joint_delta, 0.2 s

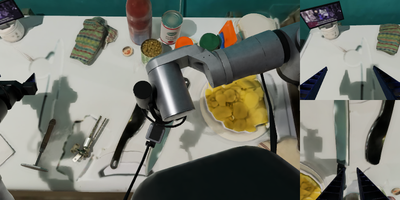R joints -94 -48 81 -116 -84 80 -142, 312 -73 82, 0 0 -100, 61 80 0, 28. L joints -23 31 19 -103 42 70 106, 542 330 131, 80 -20 -57, -26 -97 -3, 103. Camera 153 19 788, 28 -9 -96, -30 -96 0

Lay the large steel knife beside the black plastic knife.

R464622491547490524599532
